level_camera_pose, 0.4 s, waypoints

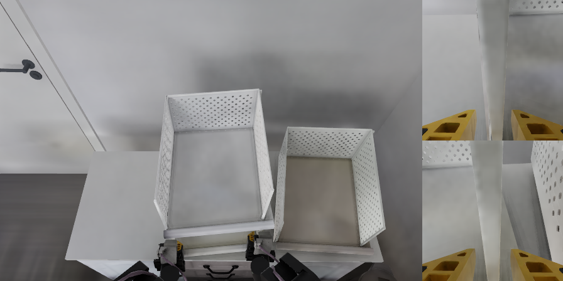R 141 1081 334, 2 26 97, 100 2 -3, 27. L -170 1079 303, 1 32 95, 100 0 -1, 27. Camera 1155, -2 82 58, 100 3 0
R535770334502526597600502497027 L457770326501532595600500499027

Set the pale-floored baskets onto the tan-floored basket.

R535773334501528596600499499026 L457773326501534594600502498026
